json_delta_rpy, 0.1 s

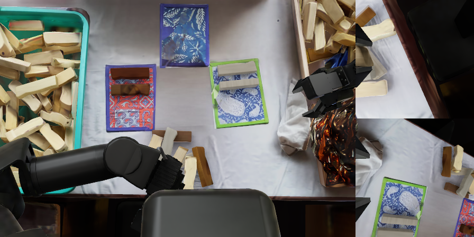R 374 -276 194, -15 41 -90, 94 34 -1, 55. L 188 61 111, 4 -2 -100, 43 90 0, 29. Camera 146 33 1171, 19 0 -98, 0 -100 0

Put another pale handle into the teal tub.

{"left": {"position": {"x": 0.6, "y": 0.6, "z": 0.3}, "grip": 0.00}}
